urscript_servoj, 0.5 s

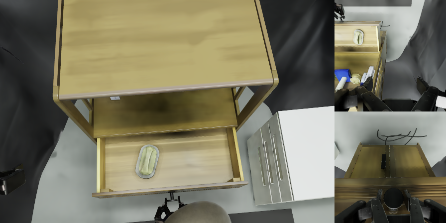R joints 135 -34 144 -237 -120 36, 304 -1 74, 71 1 -70, -1 100 1, 44. L joints 72 -126 113 -103 -83 -15, 372 364 574, 46 -1 -89, 1 100 0, 87. Camera 257 24 1170, 34 -3 -94, -8 -100 0
servoj([2.3567, -0.5869, 2.5154, -4.1291, -2.1028, 0.6259]) # right
rq_move(126) # right
servoj([1.2601, -2.2064, 1.9670, -1.8020, -1.4434, -0.2550]) # left
rq_move(1) # left

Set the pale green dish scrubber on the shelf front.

servoj([2.3452, -0.7677, 2.5655, -3.9593, -2.0743, 0.6308]) # right
rq_move(72) # right
